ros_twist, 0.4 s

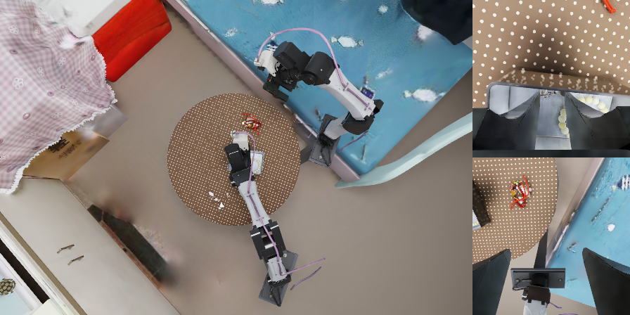R 279 -354 307, 48 2 -88, 1 -100 -1, 87. L 321 -104 32, 16 -57 -80, -92 -38 9, 30. Camera 272 69 1405, 5 -11 -99, -93 -36 -1

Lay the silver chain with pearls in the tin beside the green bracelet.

right_twist: {linear: {x: 0.000, y: 0.000, z: 0.000}, angular: {x: 0.00, y: 0.00, z: 0.00}}
right_gripper: {position: 0.087}
left_twist: {linear: {x: 0.000, y: 0.000, z: -0.002}, angular: {x: 0.01, y: -0.01, z: 0.00}}
left_gripper: {position: 0.019}
